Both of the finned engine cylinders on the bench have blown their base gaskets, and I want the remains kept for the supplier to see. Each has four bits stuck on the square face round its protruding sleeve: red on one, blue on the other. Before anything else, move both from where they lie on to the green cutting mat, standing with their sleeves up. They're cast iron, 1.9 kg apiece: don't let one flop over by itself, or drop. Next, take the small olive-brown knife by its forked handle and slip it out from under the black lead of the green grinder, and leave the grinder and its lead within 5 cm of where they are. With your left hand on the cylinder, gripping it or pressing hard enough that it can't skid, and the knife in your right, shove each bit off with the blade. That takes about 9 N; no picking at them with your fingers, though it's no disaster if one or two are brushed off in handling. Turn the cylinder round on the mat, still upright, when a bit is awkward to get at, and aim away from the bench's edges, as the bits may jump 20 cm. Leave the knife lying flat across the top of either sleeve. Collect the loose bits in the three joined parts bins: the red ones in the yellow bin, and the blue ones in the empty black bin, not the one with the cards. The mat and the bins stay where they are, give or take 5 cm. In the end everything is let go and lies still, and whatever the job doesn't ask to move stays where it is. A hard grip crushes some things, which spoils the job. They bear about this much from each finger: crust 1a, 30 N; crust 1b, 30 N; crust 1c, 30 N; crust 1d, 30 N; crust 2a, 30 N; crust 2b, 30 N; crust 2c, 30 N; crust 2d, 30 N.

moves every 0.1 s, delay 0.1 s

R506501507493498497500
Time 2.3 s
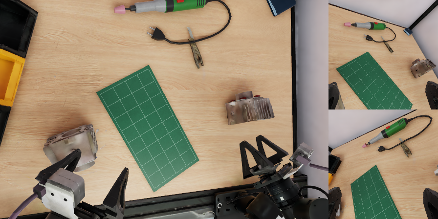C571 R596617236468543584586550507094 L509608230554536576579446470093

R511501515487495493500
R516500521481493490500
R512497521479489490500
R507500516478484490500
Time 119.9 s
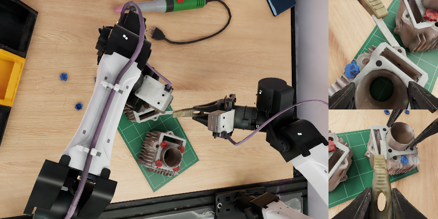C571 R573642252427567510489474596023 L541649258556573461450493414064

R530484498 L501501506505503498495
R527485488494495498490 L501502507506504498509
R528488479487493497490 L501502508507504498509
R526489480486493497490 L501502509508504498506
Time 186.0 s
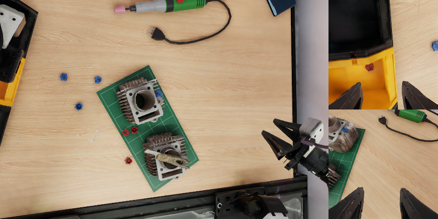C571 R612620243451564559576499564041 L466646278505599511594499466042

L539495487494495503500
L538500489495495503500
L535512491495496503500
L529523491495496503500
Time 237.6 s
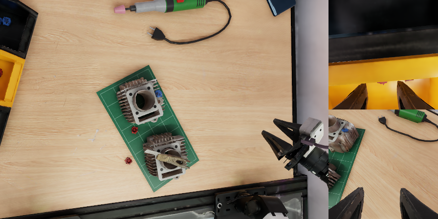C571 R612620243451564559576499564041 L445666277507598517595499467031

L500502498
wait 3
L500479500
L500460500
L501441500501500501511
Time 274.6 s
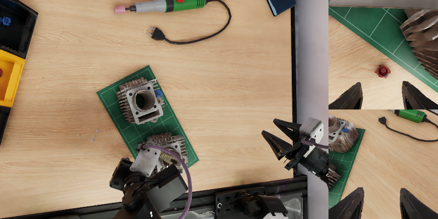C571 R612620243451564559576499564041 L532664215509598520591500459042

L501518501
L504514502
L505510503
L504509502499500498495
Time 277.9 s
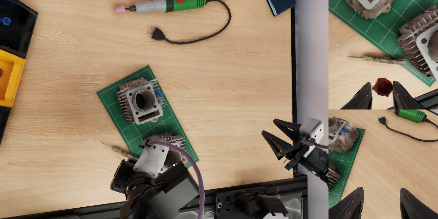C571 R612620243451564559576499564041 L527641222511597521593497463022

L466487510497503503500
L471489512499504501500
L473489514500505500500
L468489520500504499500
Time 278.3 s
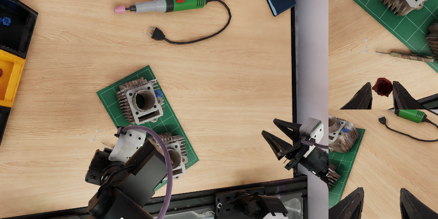C571 R612620243451564559576499564041 L516640227508598518593499464022

L473490516501503499500
L475491516501504499500
L475491517501505499500
L470491522500504498500
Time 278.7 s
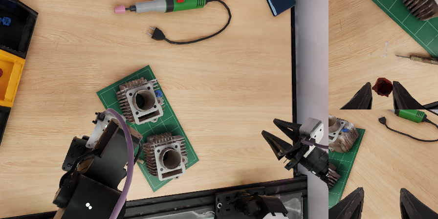C571 R612620243451564559576499564041 L507640233507598518594500465022

L475491519501504499500
L478491520501505499500
L479490522501505499500
L473490527501504498500
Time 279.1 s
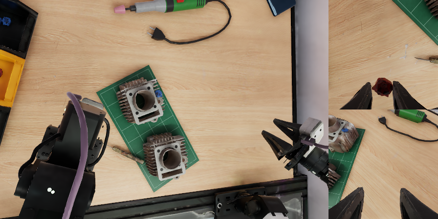C571 R612620243451564559576499564041 L495640240507598517594499466022

L477490523501503498500
L478491521501504498500
L478490523501505498500
L473490528501504498500
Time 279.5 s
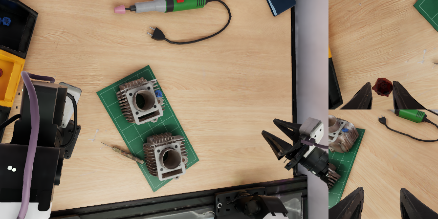C571 R612620243451564559576499564041 L486640247507598516594499467022

L477491523501503499500
L478492521501503499500
L478491521501504499500
L473490527501503498500
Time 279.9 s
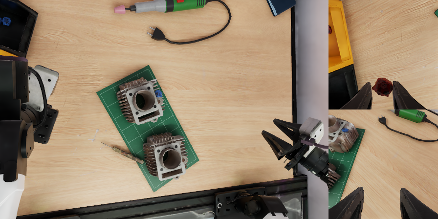C571 R612620243451564559576499564041 L476640254507599516594499467022

L476491522
L478495521501503498500
L478498521500503498500
L473499526
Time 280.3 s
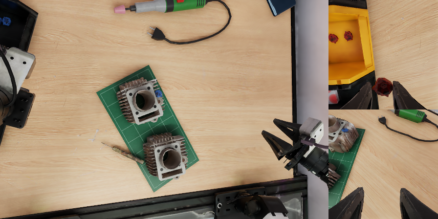C571 R612620243451564559576499564041 L466641261507599516595499468022

L477499522
L479502520
L479503521501502499500
L474506527
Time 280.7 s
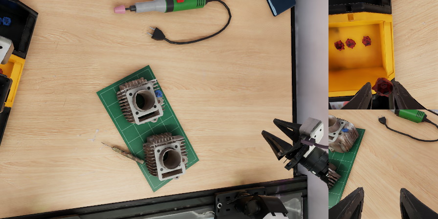C571 R612620243451564559576499564041 L457644267507599514595498468022

L479505523
L484513519502501499500
L488519518503502499500
L488524520504502499500
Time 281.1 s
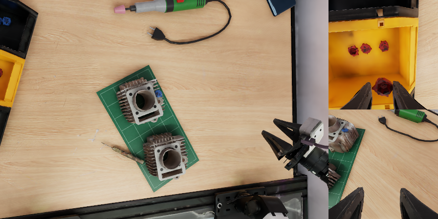C571 R612620243451564559576499564041 L450651271507599512595498469022

L490521517504501499500
L495521512504501499500
L501518508504501499500
L504519506503501498500
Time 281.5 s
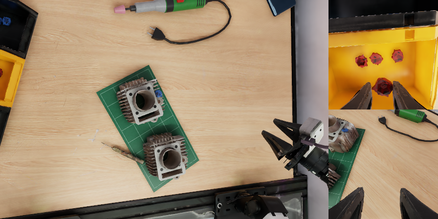C571 R612620243451564559576499564041 L446658274506599514595499469022

L504518506502501498500
L504516506
L504513504
L505511503
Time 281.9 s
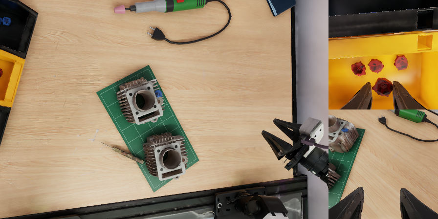C571 R612620243451564559576499564041 L446664275506599514595499469022

L505509503
L505509503
L505510503
L505507502501501498514
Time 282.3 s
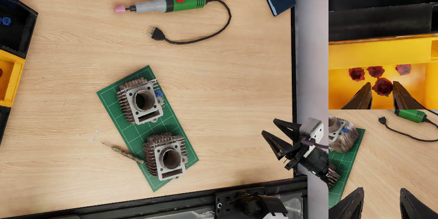C571 R612620243451564559576499564041 L446667275506599515595499469022

L505504502501501498507
L505501502501501498507
L505499502
L505499501
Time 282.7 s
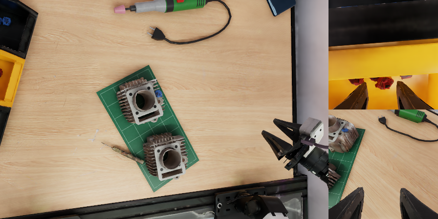C571 R612620243451564559576499564041 L446668275506599516595499469032

L505499501
L504499500
L503500500
L502500500
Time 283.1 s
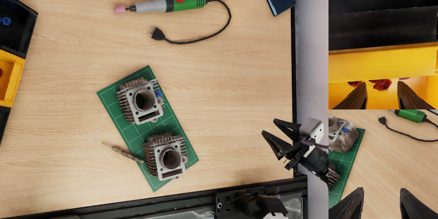C571 R612620243451564559576499564041 L447668275508598516595498468032

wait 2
L500480499
L500460499
L504441499
L507425502
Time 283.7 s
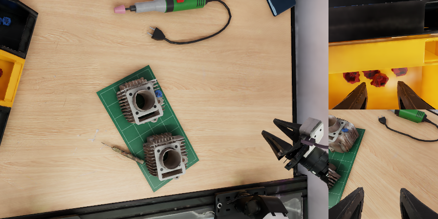C571 R612620243451564559576499564041 L447664275509599514595496469032

L521431498501501501506
L535443493500502501506
L547459488498503501500
L537471489497501501500
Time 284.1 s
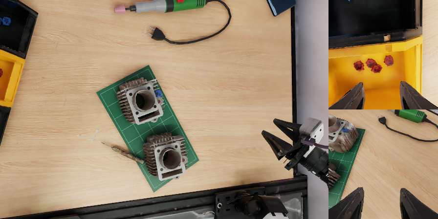C571 R612620243451564559576499564041 L452650276509598515594497465038

L534474491499500502500
L532475492500498503500
L538472493501499504500
L533473494501499504500
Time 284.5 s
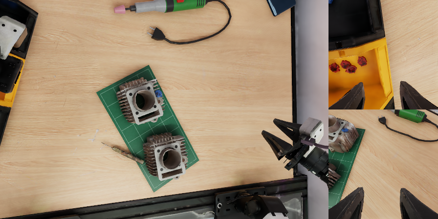C571 R612620243451564559576499564041 L465647274510599511592495462038

L533477493501499504505
L532481493501498504505
L537481493501498504500
L532480494502499504500
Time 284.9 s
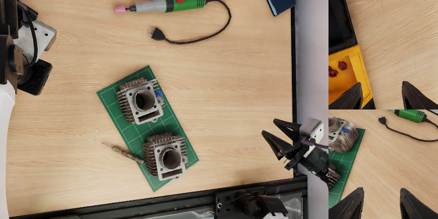C571 R612620243451564559576499564041 L479645273509599508591495459042

L533481494502499504500
L531481495502498504500
L536481495502498504500
L532481497503499503500
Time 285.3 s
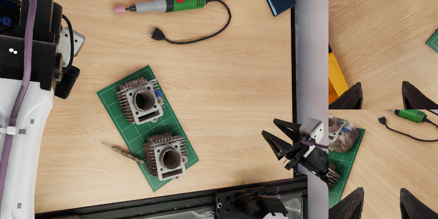C571 R612620243451564559576499564041 L491645270508600506590495456042

L532483497502499503500
L532486497502498503500
L537487497501498504500
L533491498500499504500
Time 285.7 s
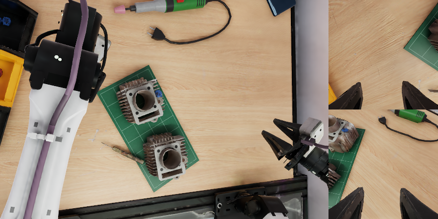C571 R612620243451564559576499564041 L501642269508599506589496454042

L533494497499499504500
L532495497499498504500
L537493495499498504500
L532493496500499504500
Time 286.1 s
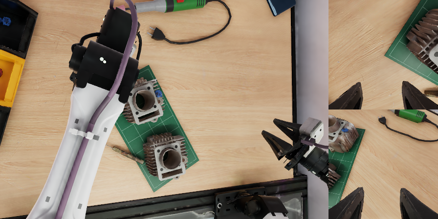C571 R612620243451564559576499564041 L515642269507600504587496451042

L533493495500499504500
L531494495499498504500
L537493496499498504500
L531494495500499504500
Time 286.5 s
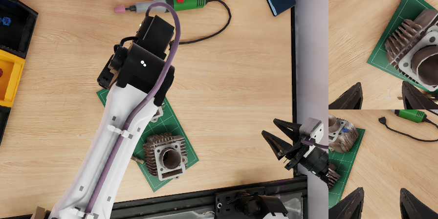C571 R612620243451564559576499564041 L527642268506600503586496449042

L531494493499499504500
L530494493499499504500
L533492495500499504500
L531495493499499504500
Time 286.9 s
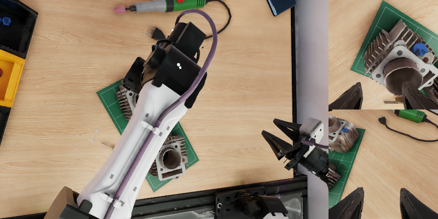C571 R612620243451564559576499564041 L539641267506600502585496447042

L522499491499499505500
L514502493499498505500
L508503495499498504500
L507502497500498504500
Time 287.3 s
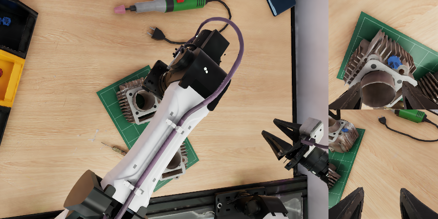C571 R612620243451564559576499564041 L547643265505600500584496446042

L507501498501498503500
L507499497502499503500
L507499497502499503500
L507498498502499502500
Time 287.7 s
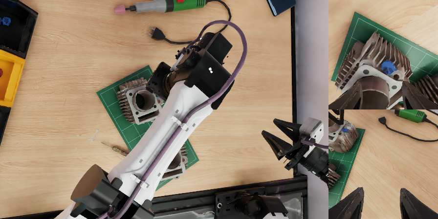C571 R612620243451564559576499564041 L550646265504600498584496445042

L507499500502499502500
L504499500502499503500
L502497500502498503500
L500495499502498502500
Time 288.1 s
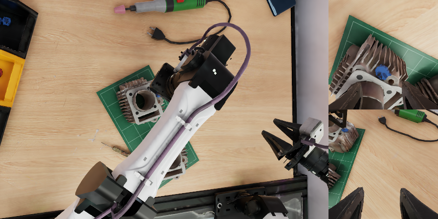C571 R612620243451564559576499564041 L552647265504600498584496445042

L499494499502498502500
L499493499502499502500
L499493499502499502500
L499494500502499502500
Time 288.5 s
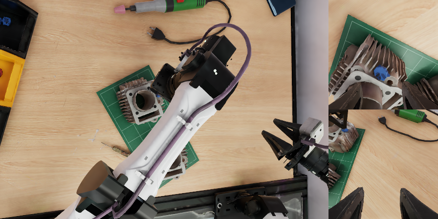C571 R612620243451564559576499564041 L552646264503600498584496446042

L499496500
hold
hold
hold
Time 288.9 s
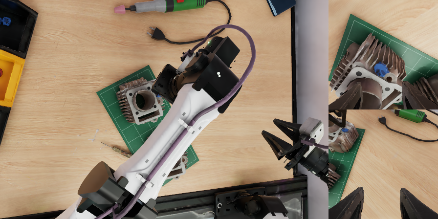C571 R612620243451564559576499564041 L552645264502600499584498446042

hold
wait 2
L501501500500508500500
L501502500500515500500
L501503500500522500500
